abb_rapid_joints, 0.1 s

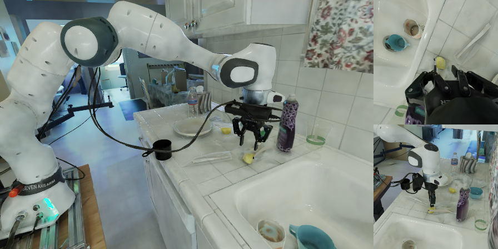R joints -24 41 -1 -75 3 114 -44, 666 -299 281, -2 3 -100, -32 95 4, 51. Camera 165 -692 630, 47 79 -39, 84 -53 -6
MoveAbsJ [-23.7,41.1,-1.5,-74.9,3.0,114.3,-43.8], vmax, fine, tool0;
g_MoveTo 51.5;

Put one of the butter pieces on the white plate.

MoveAbsJ [-22.6,39.9,-2.2,-77.4,1.5,117.4,-41.3], vmax, fine, tool0;
g_MoveTo 51.9;
